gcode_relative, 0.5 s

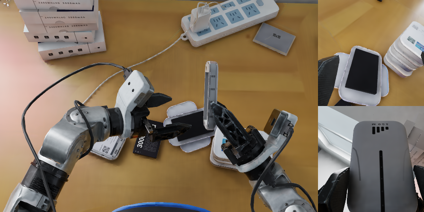R 305 -67 188, 68 61 41, 52 -1 -85, 63. L 335 -8 86, 31 -90 -31, -84 -41 36, 78. Camera 42 8 739, 42 2 -91, 4 -100 0

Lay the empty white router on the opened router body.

T1 G91 G1 X0.0 Y0.0 Z0.0 A0.0 B0.0 C0.0 S48.8
T2 G91 G1 X-0.3 Y6.6 Z22.3 A-12.1 B4.8 C3.7 S78.4
